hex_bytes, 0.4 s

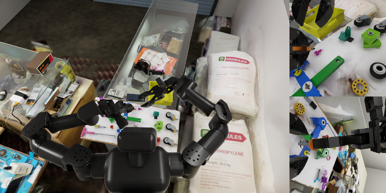R 1 954 574, -83 43 -34, -40 -5 91, 44. L -61 975 541, 51 76 41, -66 65 -37, 8. Camera 1091, 2 84 55, 100 -3 0

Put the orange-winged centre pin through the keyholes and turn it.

7EC8027FF8077FF80793480D8B37A55CF82FAAFFFF
